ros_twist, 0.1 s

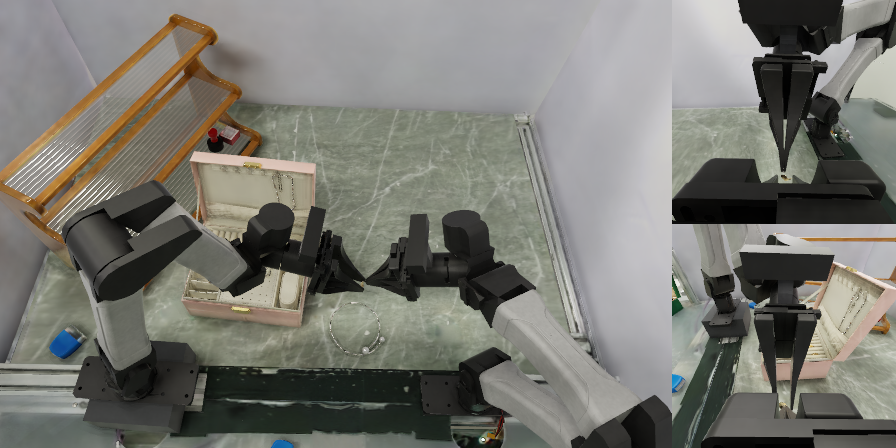R 164 -100 151, 14 91 -38, 99 -16 -1, 0. L 165 -75 138, -15 -97 -16, -99 15 3, 18. Camera -183 -2 922, 52 -3 -85, 1 -100 4

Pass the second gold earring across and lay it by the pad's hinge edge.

right_twist: {linear: {x: 0.000, y: 0.000, z: 0.000}, angular: {x: 0.00, y: 0.00, z: 0.00}}
right_gripper: {position: 0.000}
left_twist: {linear: {x: 0.004, y: 0.001, z: 0.002}, angular: {x: 0.00, y: 0.00, z: 0.00}}
left_gripper: {position: 0.019}
